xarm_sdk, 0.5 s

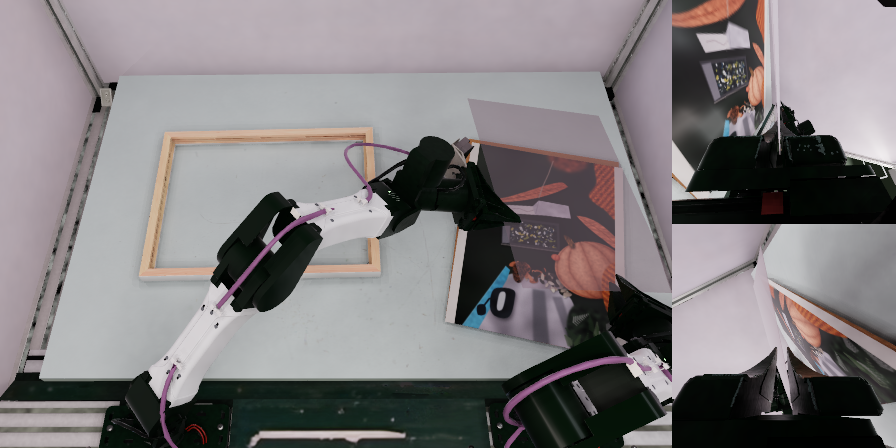R 210 -441 77, 86 -23 -46, -35 39 -85, 14. L 322 -265 121, 10 -96 -28, 5 -27 96, 2. Camera -163 20 942, 50 2 -87, 0 -100 -2
right.set_servo_cartesian([209.8, -441.0, 76.9, -118.4, 14.5, -112.9])
right.set_gripper_position(146)
left.set_servo_cartesian([321.7, -265.1, 121.3, 106.1, 1.0, 6.0])
left.set_gripper_position(18)

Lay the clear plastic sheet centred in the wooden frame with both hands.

right.set_servo_cartesian([210.4, -442.0, 79.2, -117.7, 14.3, -112.7])
right.set_gripper_position(33)
left.set_servo_cartesian([321.2, -264.5, 118.2, 106.7, 1.1, 6.0])
left.set_gripper_position(0)
